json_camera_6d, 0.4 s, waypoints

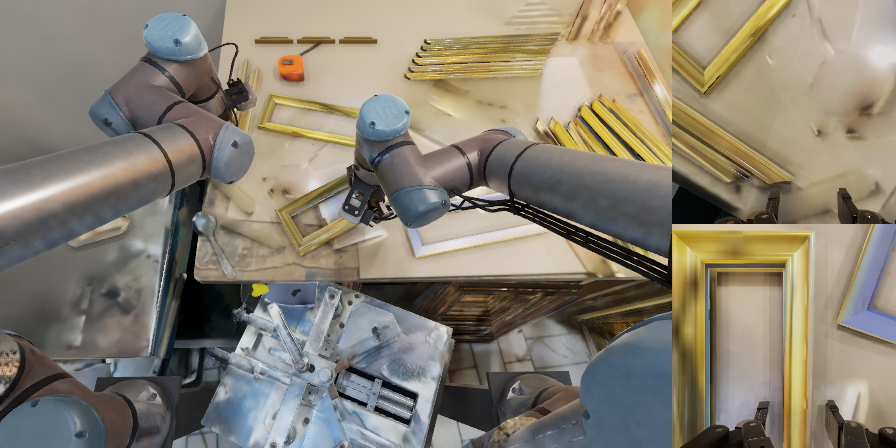R 67 -34 790, -2 40 92, 51 79 -33, 48. L -231 -142 771, -1 39 92, 51 79 -33, 47. Camera 750, 1 -39 -92
{"right": {"position": [0.067, -0.034, 0.790], "rotation": [0.861, -0.462, 0.214, 0.509, 0.793, -0.334], "gripper": 0.048}, "left": {"position": [-0.231, -0.142, 0.771], "rotation": [0.860, -0.464, 0.212, 0.510, 0.793, -0.333], "gripper": 0.047}}

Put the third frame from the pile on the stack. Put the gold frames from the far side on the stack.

{"right": {"position": [0.086, -0.047, 0.763], "rotation": [0.873, -0.442, 0.206, 0.487, 0.805, -0.340], "gripper": 0.048}, "left": {"position": [-0.200, -0.162, 0.777], "rotation": [0.912, -0.372, 0.173, 0.411, 0.840, -0.355], "gripper": 0.047}}
